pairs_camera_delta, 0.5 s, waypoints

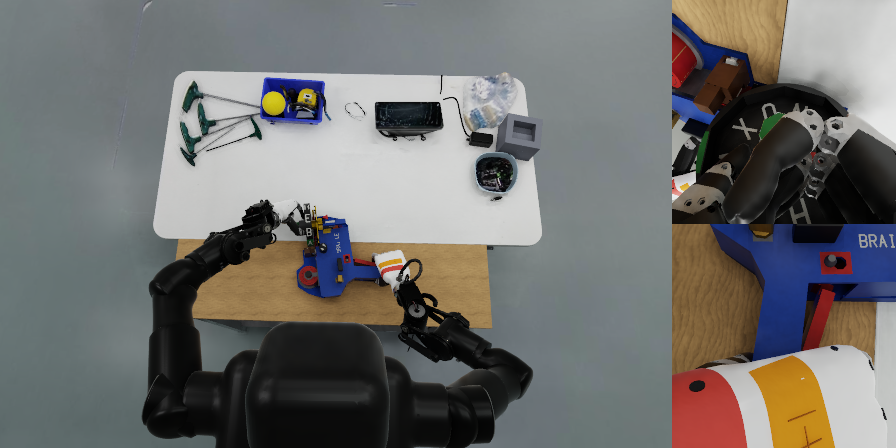R 113 139 1298, -51 25 83, -10 -97 23, 47, tips -41 120 187, -42 184 202, -46 125 145, -65 132 133, -87 137 128. L -94 2 1292, 66 41 63, -9 -79 60, 48, tips 35 98 196, 38 178 208, 41 119 149, 61 124 139, 84 127 136. Camera 1306, 0 -29 -96

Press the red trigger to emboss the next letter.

R: position x=-3 y=+0 z=-1 rotation rx=+0.0 ry=-0.5 rz=+0.0 grip=-19 thumb thumb_x=+0 thumb_y=+0 thumb_z=+0 little little_x=+0 little_y=+0 little_z=+0 | L: rotation rx=+0.0 ry=+0.0 rz=+0.1 grip=+6 thumb thumb_x=+0 thumb_y=+0 thumb_z=+0 index index_x=+0 index_y=+0 index_z=+0 middle middle_x=+0 middle_y=+0 middle_z=+0
